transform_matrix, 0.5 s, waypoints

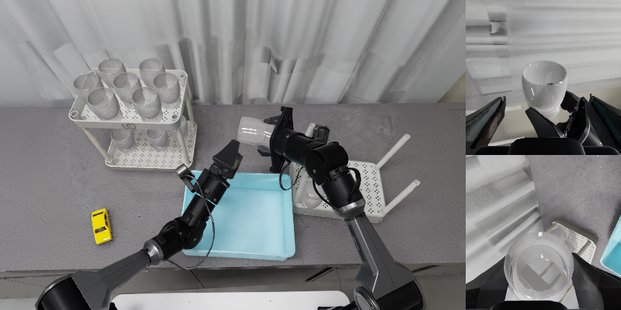R 415 -94 277, 68 42 -60, -70 16 -69, 63. L 371 -24 262, 81 -53 25, -22 11 97, 92. Camera 1 -8 852, 52 -1 -85, -2 -100 0
right matrix: 0.193 -0.703 0.684 0.415 -0.896 0.159 0.415 -0.094 -0.401 -0.693 -0.599 0.277; gripper: 0.063
left matrix: 0.543 -0.224 0.809 0.371 0.839 0.113 -0.532 -0.024 0.028 0.968 0.249 0.262; gripper: 0.092

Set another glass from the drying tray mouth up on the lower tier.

right matrix: 0.192 -0.705 0.683 0.415 -0.896 0.158 0.415 -0.094 -0.400 -0.692 -0.601 0.277; gripper: 0.051
left matrix: 0.538 -0.220 0.814 0.427 0.843 0.133 -0.522 -0.050 0.006 0.966 0.257 0.283; gripper: 0.093
